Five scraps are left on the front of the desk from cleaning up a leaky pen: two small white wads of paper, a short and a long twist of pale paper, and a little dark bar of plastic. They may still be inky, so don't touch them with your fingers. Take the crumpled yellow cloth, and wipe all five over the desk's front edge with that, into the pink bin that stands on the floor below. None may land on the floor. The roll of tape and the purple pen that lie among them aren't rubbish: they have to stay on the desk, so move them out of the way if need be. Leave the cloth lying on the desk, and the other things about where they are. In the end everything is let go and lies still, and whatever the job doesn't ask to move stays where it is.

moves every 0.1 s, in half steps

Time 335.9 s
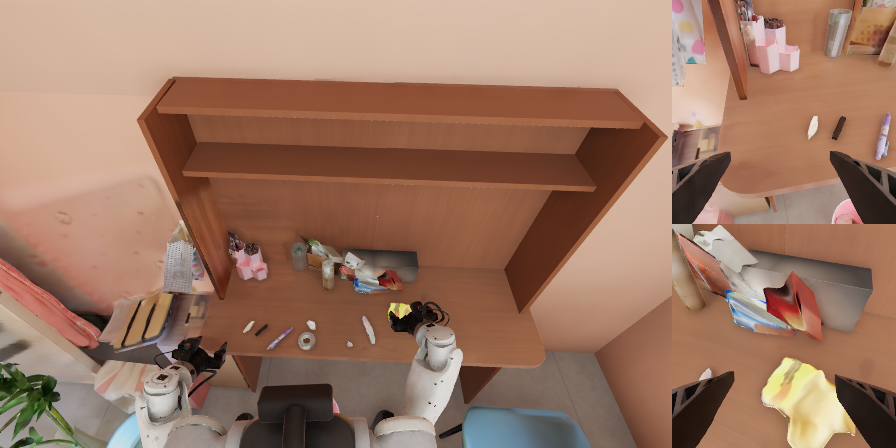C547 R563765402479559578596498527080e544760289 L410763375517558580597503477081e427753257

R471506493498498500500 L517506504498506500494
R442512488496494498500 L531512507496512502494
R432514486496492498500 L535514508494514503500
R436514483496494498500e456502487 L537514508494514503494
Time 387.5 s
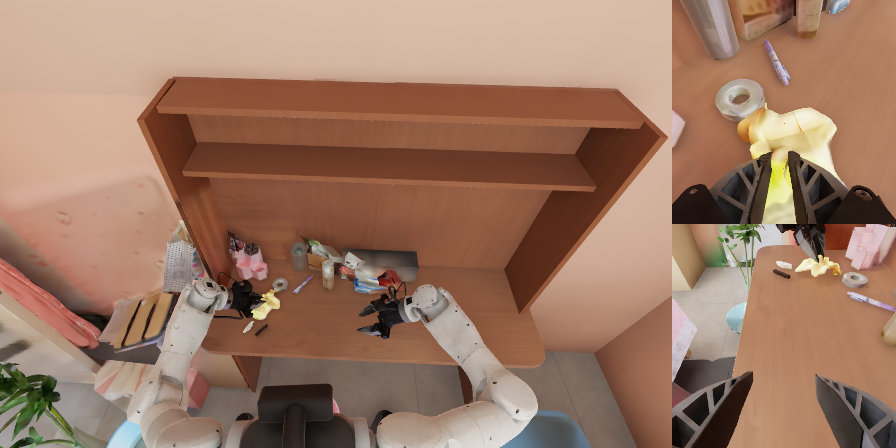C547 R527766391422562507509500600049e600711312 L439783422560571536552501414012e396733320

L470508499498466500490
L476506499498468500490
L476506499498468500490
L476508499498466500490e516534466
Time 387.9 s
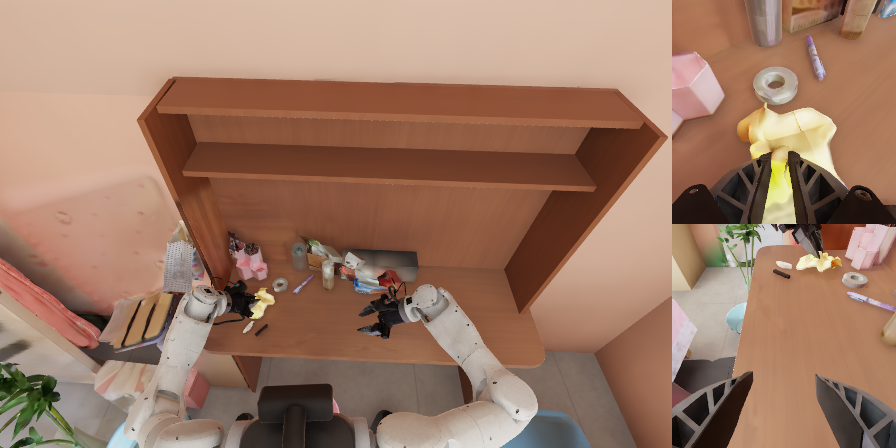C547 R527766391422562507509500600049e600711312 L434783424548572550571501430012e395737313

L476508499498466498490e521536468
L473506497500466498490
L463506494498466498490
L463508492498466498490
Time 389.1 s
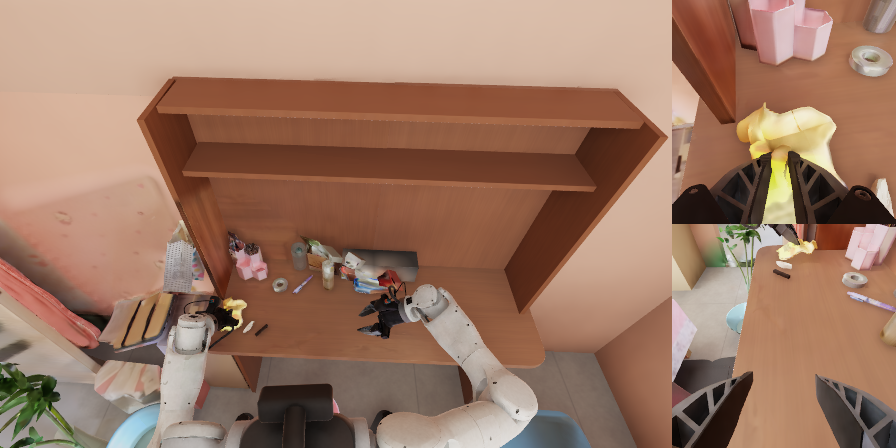C547 R527766391422562507509500600049e600711312 L411782411515571568597501478012e404751291

L538508460
L553508470
L559508471
L555508474e472486483
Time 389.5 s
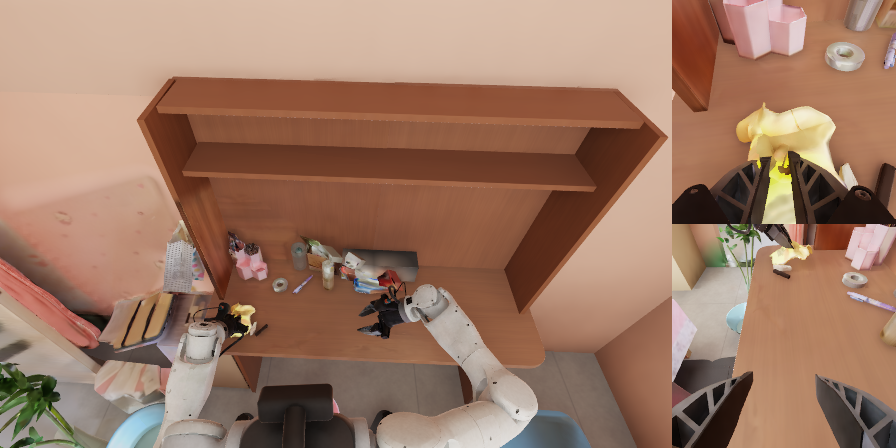C547 R527766391422562507509500600049e600711312 L421782406515571569598500479012e404751286

L548508477
L538508482
L525508487
L521508490
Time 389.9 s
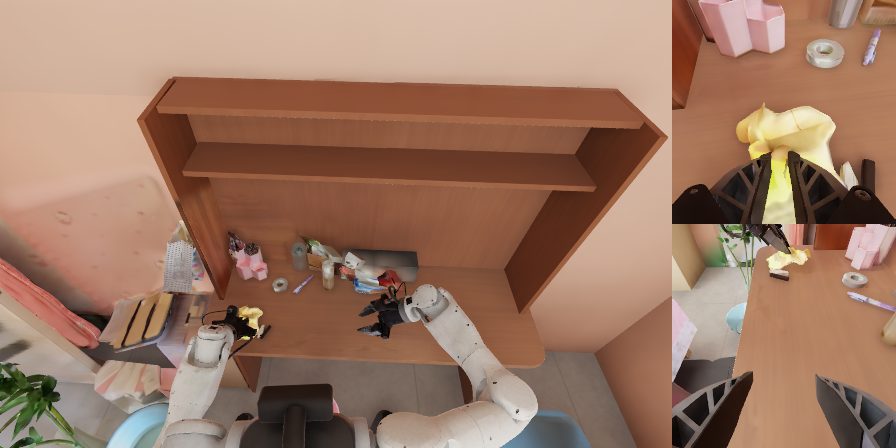C547 R527766391422562507509500600049e600711312 L427782404514571569598501478011e403750284

L521506490e492496497
L523508487e490494497
L517508490
L515508490
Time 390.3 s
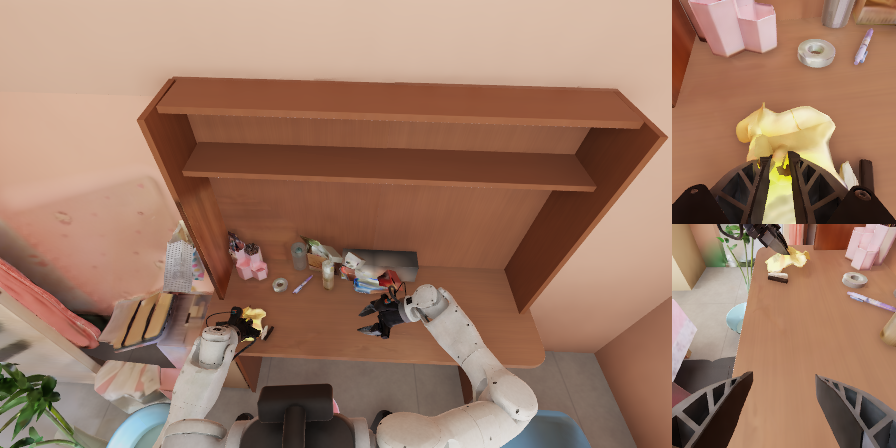C547 R527766391422562507509500600049e600711312 L430782403515571569598501478011e402750284

L513506490
L513506490e484490500
L513508492e478486502
L511508493
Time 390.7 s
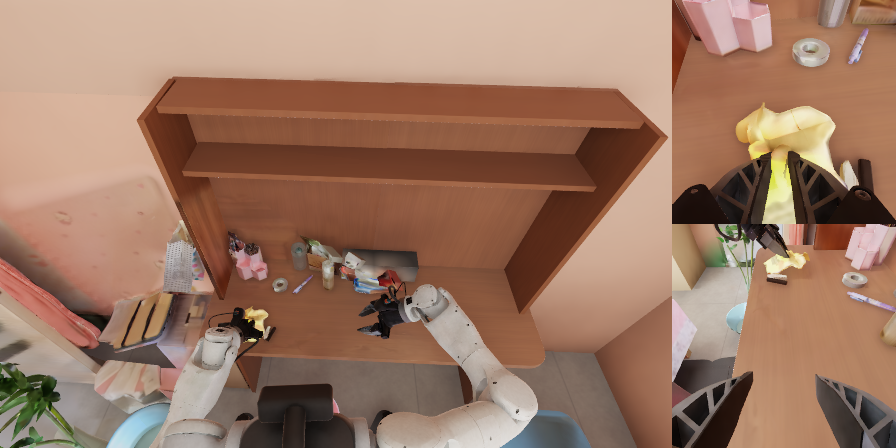C547 R527766391422562507509500600049e600711312 L432783402514571569598501478011e400749284

L509506493
L505506493
L504506496
L502506496
L502506496
L502506496
L502506496
L502506496
L502506498
L500504498
L500504498
L502504498
L502504498
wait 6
L523504489
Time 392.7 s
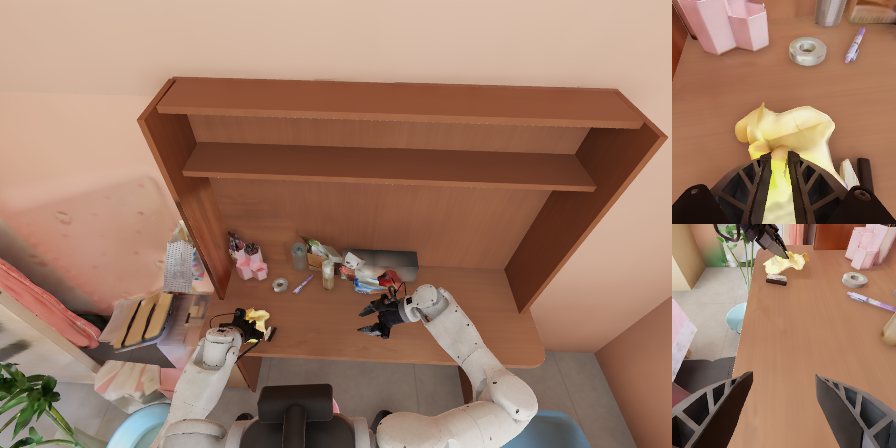C547 R527766391422562507509500600049e600711312 L433783401515571569598501478011e401749284

L546504481
L564504475
L564504475e516508496
L564504475e504502502
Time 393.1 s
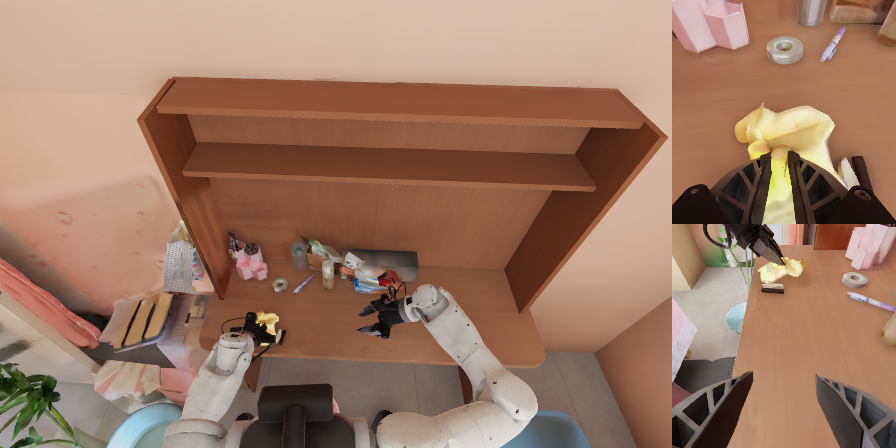C547 R527766391422562507509500600049e600711312 L443783397514571569598501479011e405751283

L564504475498506498490
L560504483498520498490
L553504490498530498490
L536502498500534502490e430454540
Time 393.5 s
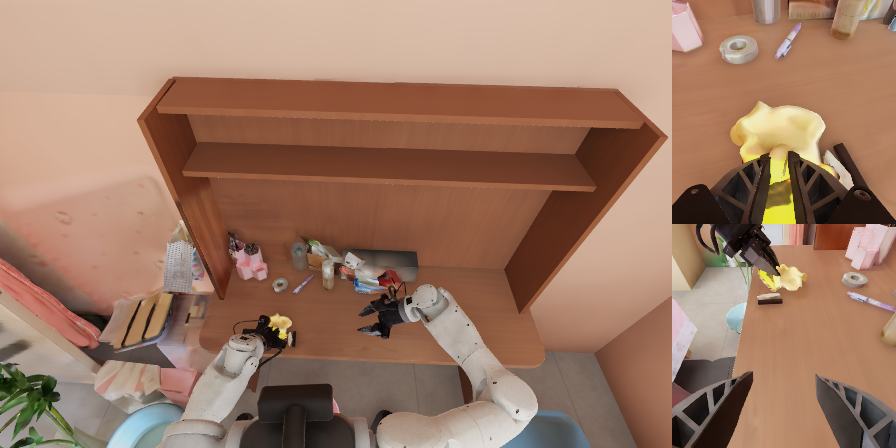C547 R527766391422562507509500600049e600711312 L455783394525572565594499465011e401749286

L530502501500534502490e425446547
L524502499500534504490
L526502497500534502490
L526502497500534502490
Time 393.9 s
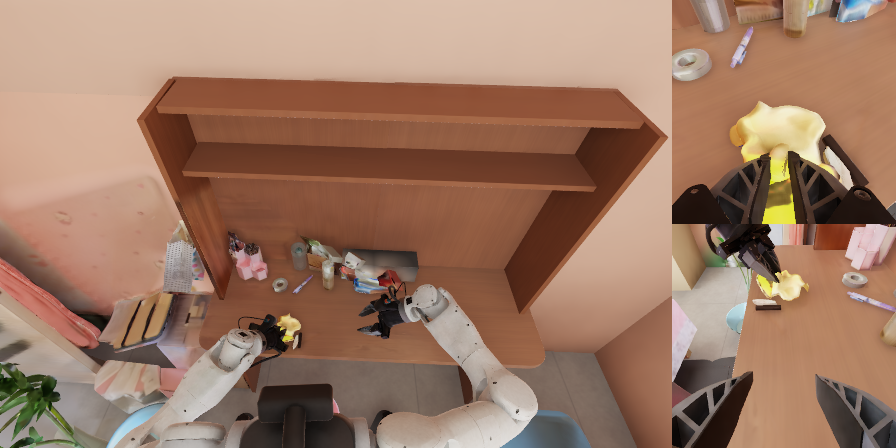C547 R527766391422562507509500600049e600711312 L462783394541571557582499442011e389739294

L524502495500534502490e464454542
L525502491500534502490e470456540
L523502489500532502490
L528502481500532502490
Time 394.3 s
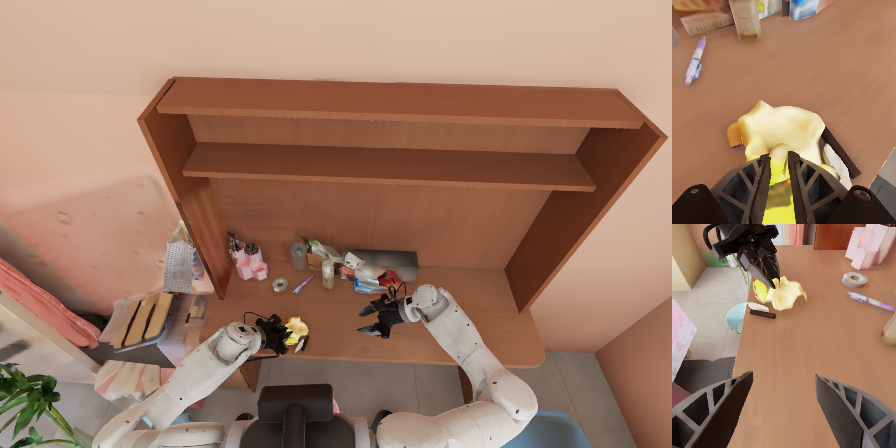C547 R527766391422562507509500600049e600711312 L467783391553571546565500424011e384732301

L531502472500530502490
L528502463500518502490
L520502462500506502490
L518502462
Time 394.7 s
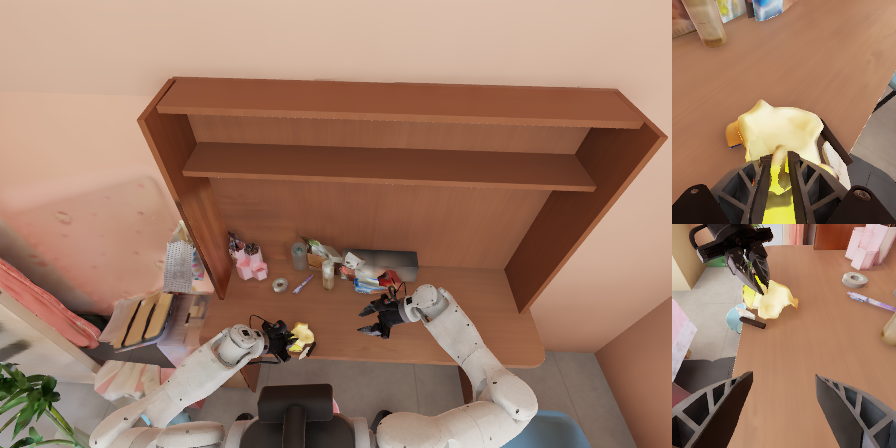C547 R527766391422562507509500600049e600711312 L472783385557572540557501418011e383730302

L511502477
L508502481
L508502481e492490499
L508502479e492490499
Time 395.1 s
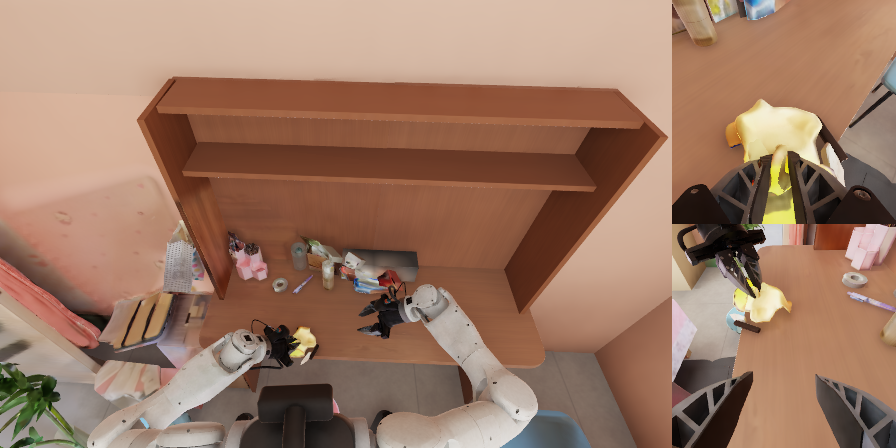C547 R527766391422562507509500600049e600711312 L474783382557571540557500418011e382730301

L506502481
L506502483
L506502485
L506502485
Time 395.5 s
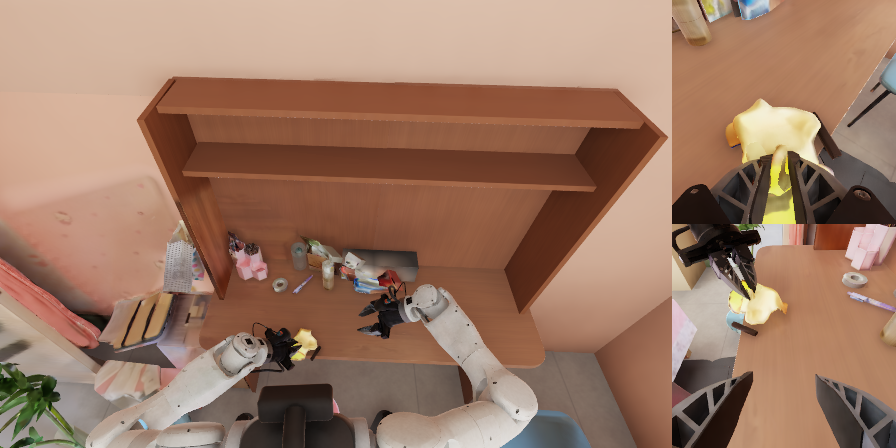C547 R527766391422562507509500600049e600711312 L475783379557572540557501418011e382729300

L506502485
L505502487
L503502492e494490505
L501502494e494490505
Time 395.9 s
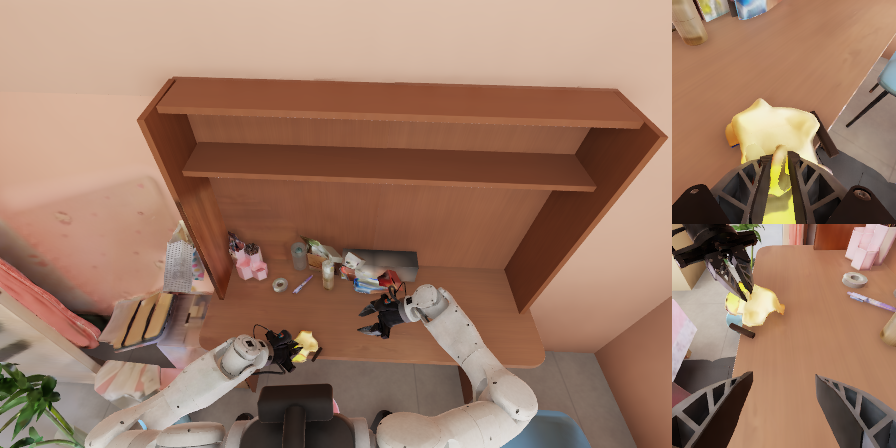C547 R527766391422562507509500600049e600711312 L476783378557572540557500418011e382729300

L500502496
L500502496
hold
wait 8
L506502495500516500490
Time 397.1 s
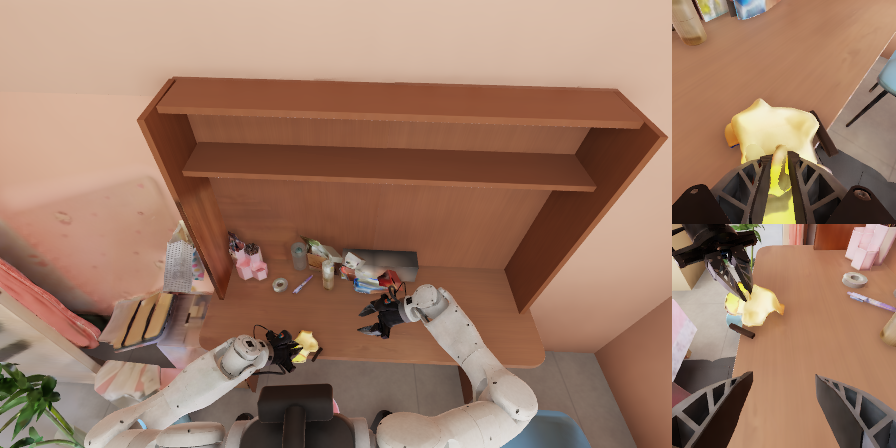C547 R527766391422562507509500600049e600711312 L477783377559571539555500417011e381728301

L511502493500530500490
L508502499500532502490
L506502499500526502490
L506502501500520502490
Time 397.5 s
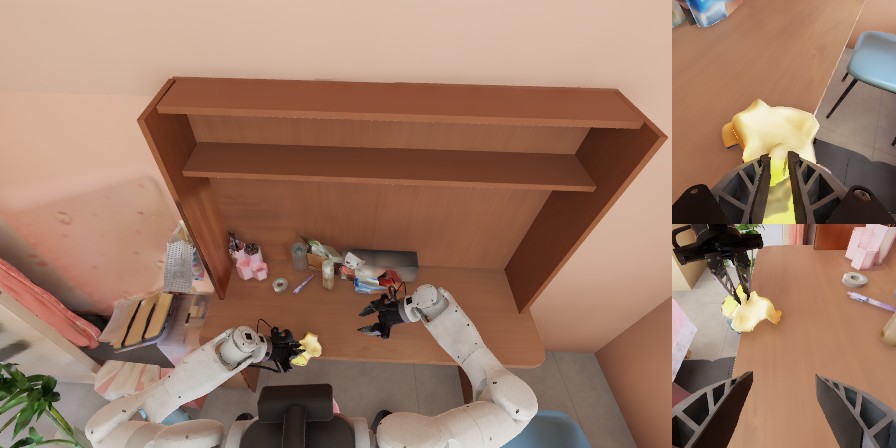C547 R527766391422562507509500600049e600711312 L479783376565571525537499407011e381725306

L508502499500522502490
L508502499502524502490
L508502499502522502490
L504502502500512502490
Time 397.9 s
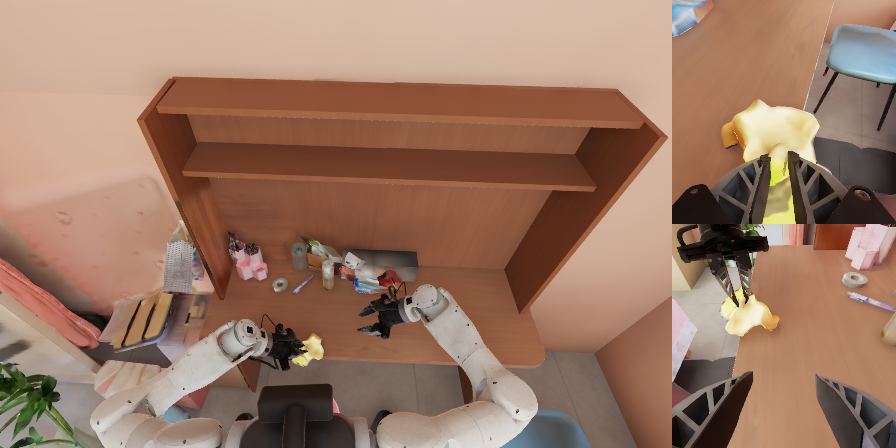C547 R527766391422562507509500600049e600711312 L481783376568572515523499403011e382724310

hold
hold
hold
hold
L501502530
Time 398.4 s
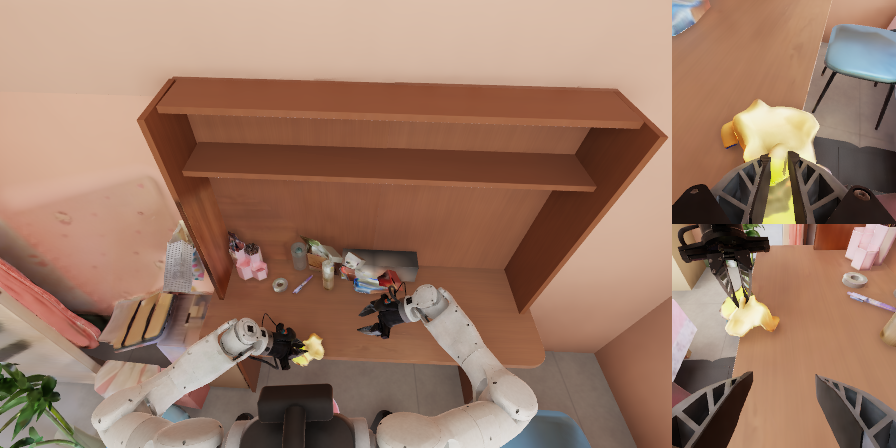C547 R527766391422562507509500600049e600711312 L481783376568572514522499402011e383724311

L502502558
L500502570
L497502563
L496502553
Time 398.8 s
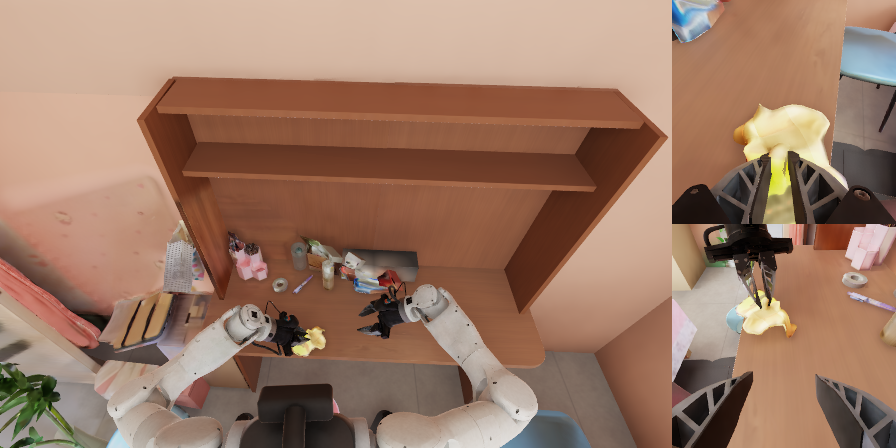C547 R527766391422562507509500600049e600711312 L482783387569571514521498402011e388726318

L496502533
L495500527
L495500529
L495500531
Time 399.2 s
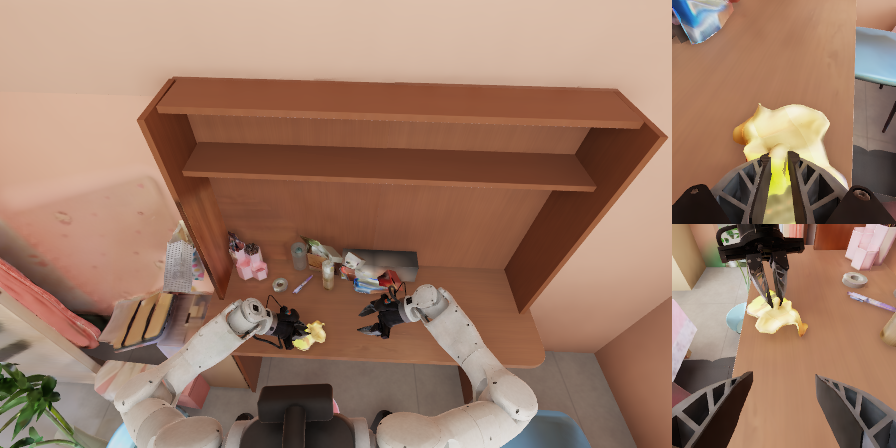C547 R527766391422562507509500600049e600711312 L482783392569572514521498402011e390726321

L497500525
L496500521
L496500519
L496500517
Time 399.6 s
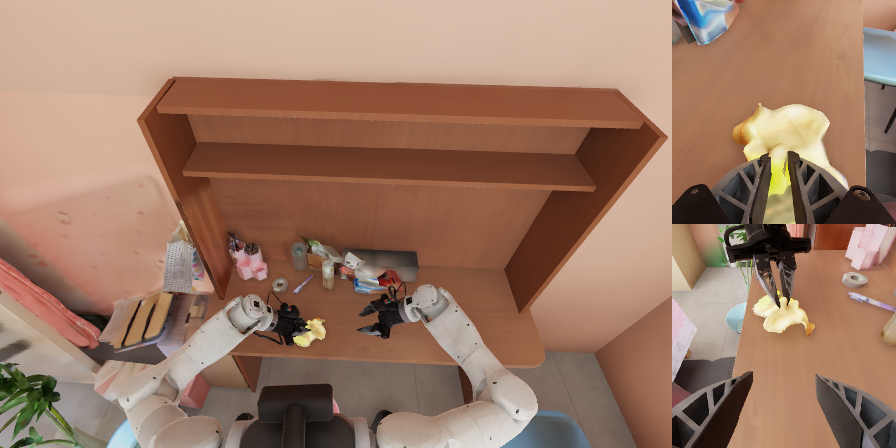C547 R527766391422562507509500600049e600711312 L483783395568572514522498402011e392726323

L496500517e508508503
L496500517e508508503
L498500514
L497500510
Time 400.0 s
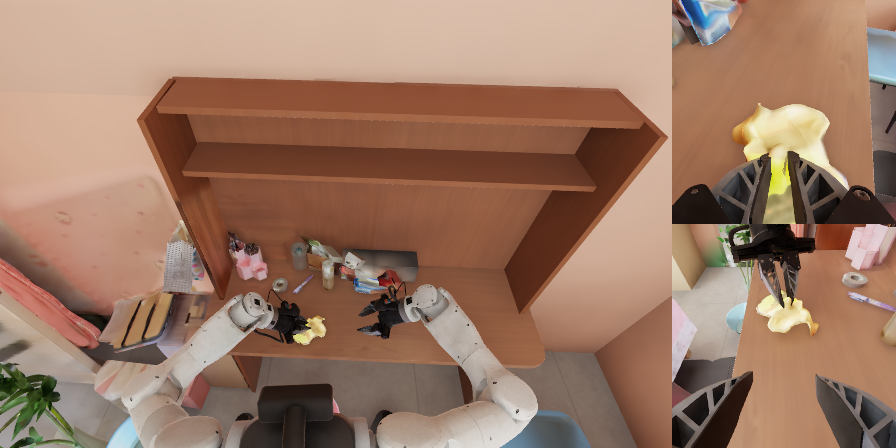C547 R527766391422562507509500600049e600711312 L483783396568572514521498402011e393727324

L495500509
L495500507
L495500507
L495500507
L495500507
L495500507
L495500507
L495500507
L495500507
L495500507
L495500507
L495500507
L495500507504500502533
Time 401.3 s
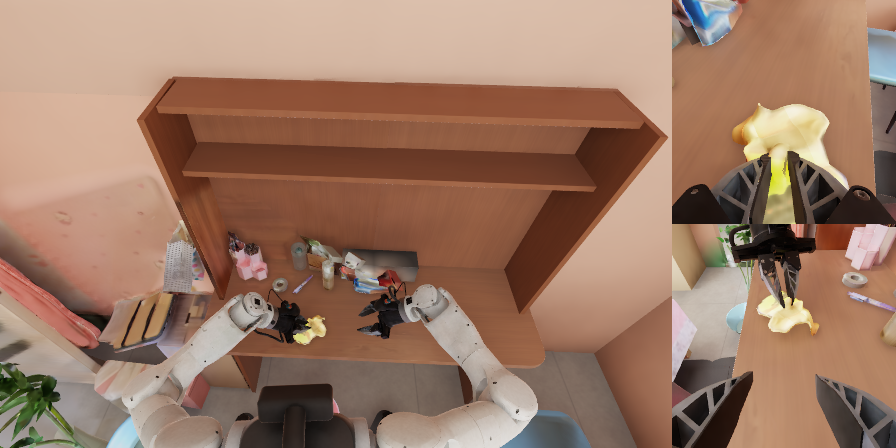C547 R527766391422562507509500600049e600711312 L483783396569571514521498402014e393727324

L495500507504500502533
L495502507502500502524
L495502507502500502506
L495502507
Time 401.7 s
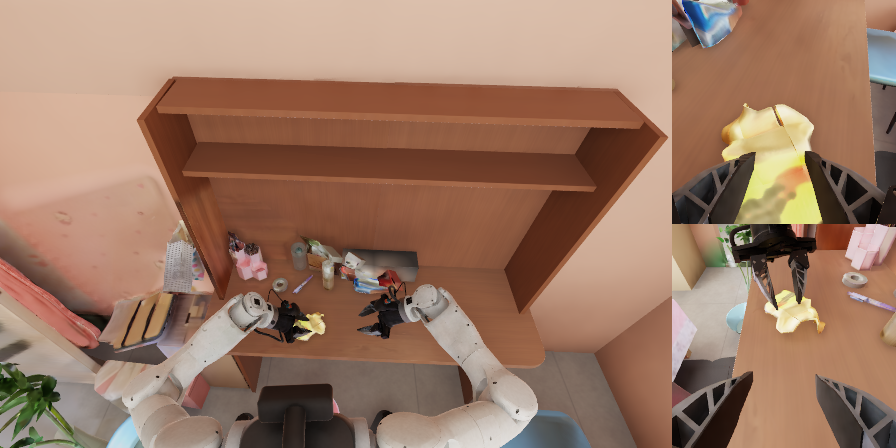C547 R527766391422562507509500600049e600711312 L483783397569571514521499402039e393727324

L494502505
L494502505
L484462502502498502515
L474424501502498502515
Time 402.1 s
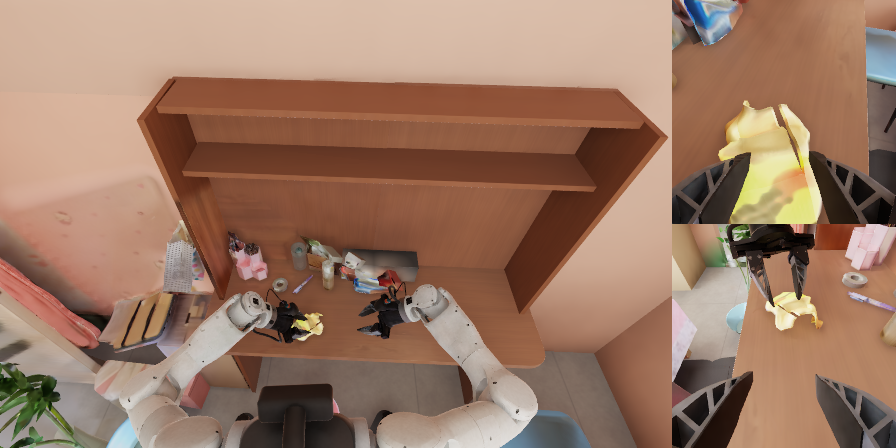C547 R527766391422562507509500600049e600711312 L480780396568572514522498402050e392726323

L466400502504500502508
L466392502506502499500
L478432504506502499500
L495470509506500499500
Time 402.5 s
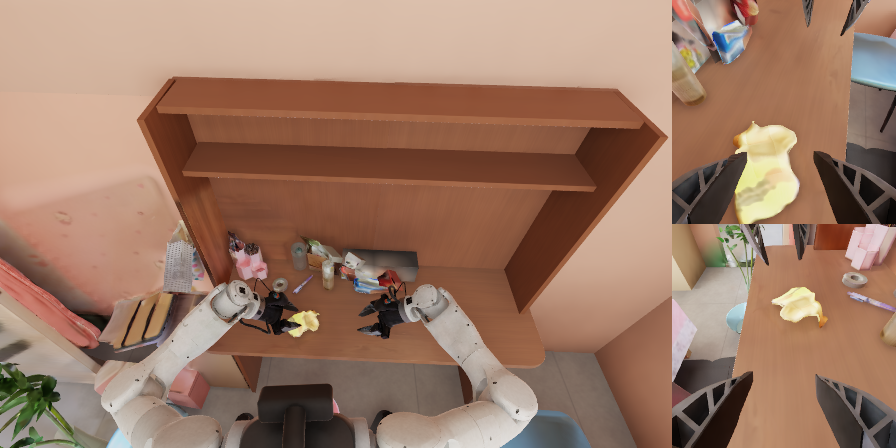C547 R527766391422562507509500600049e600711312 L475766395567572514522498403054e386720322

L504490504
L502490504
L502490504
L504490504
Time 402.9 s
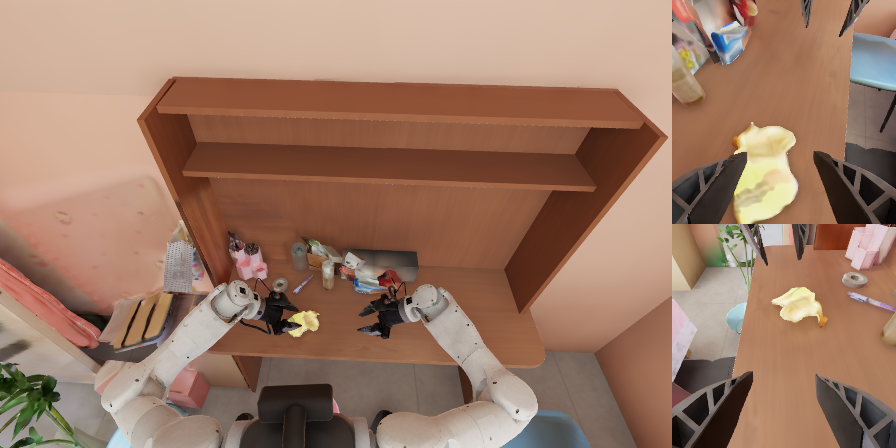C547 R527766391422562507509500600049e600711312 L475766395568572514522499402054e386720322

L502492504
L500494504
L500496502
hold
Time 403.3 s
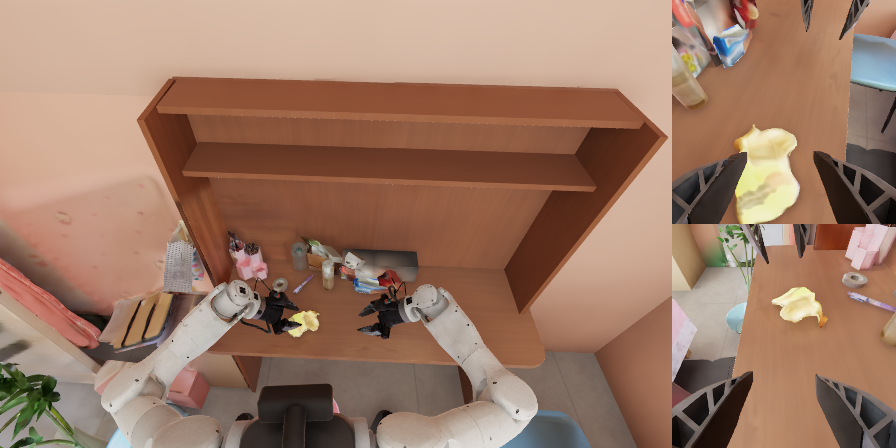C547 R527766391422562507509500600049e600711312 L475765395568572515522499402054e386720322

hold
hold
hold
hold
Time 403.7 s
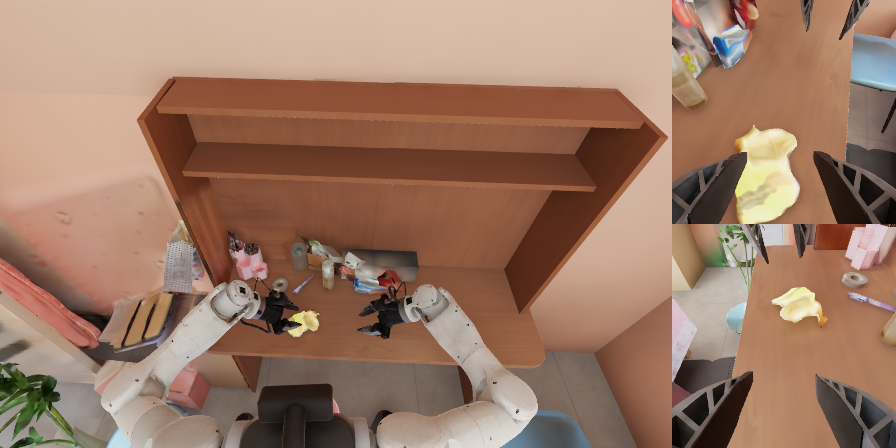C547 R527766391422562507509500600049e600711312 L475765395568572515522500402054e386720322

hold
hold
hold
hold
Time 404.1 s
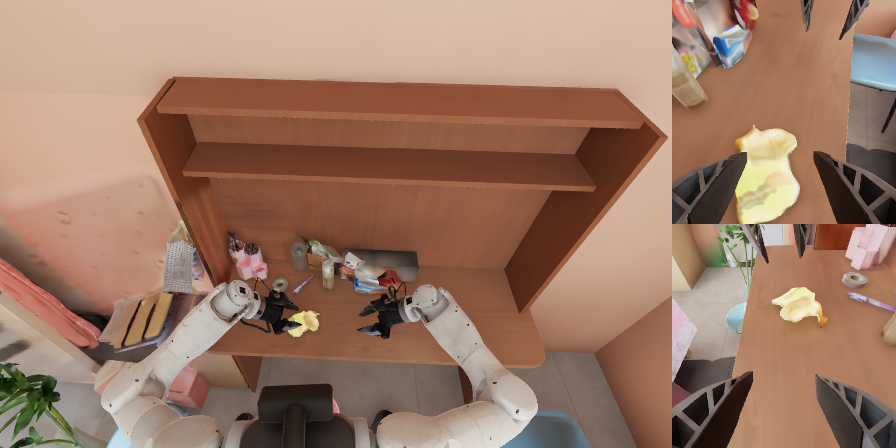C547 R527766391422562507509500600049e600711312 L475765395568572515522500402054e386720322

hold
hold
hold
hold
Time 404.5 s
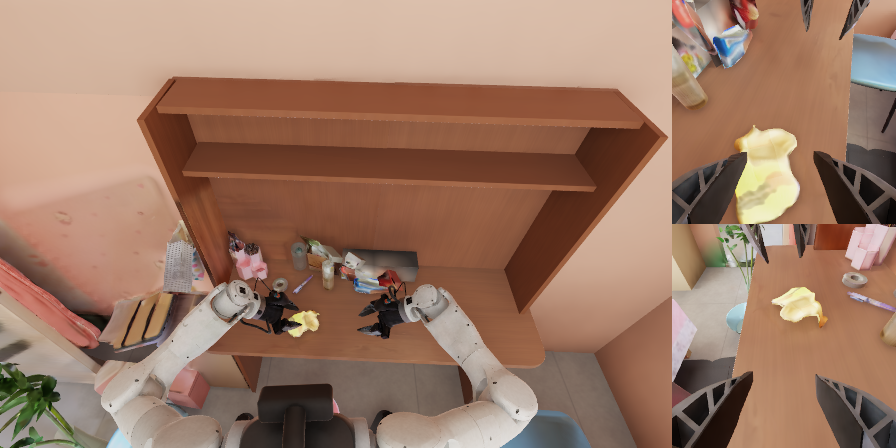C547 R527766391422562507509500600049e600711312 L475765395568572515522500402054e386720322

done
